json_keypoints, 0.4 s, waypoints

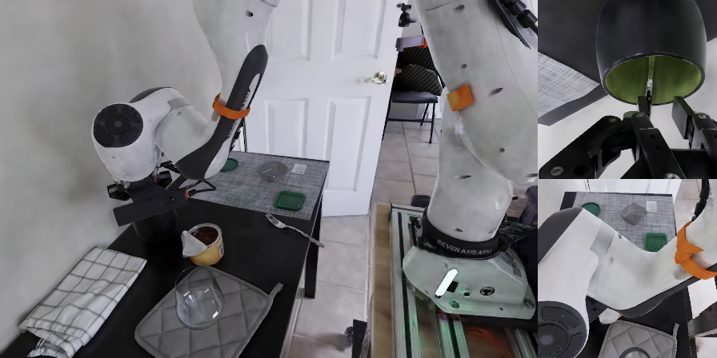R 683 20 131, 45 -46 -77, 71 70 0, 26. Camera 184 503 559, 28 -79 -54, -95 -31 -4
{"arm": {"points": [629.0, 74.7, 223.4, 666.7, 3.9, 131.2, 699.4, 36.2, 131.3]}}

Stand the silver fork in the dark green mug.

{"arm": {"points": [599.5, 92.4, 273.3, 633.5, 24.5, 177.6, 666.0, 57.2, 177.0]}}
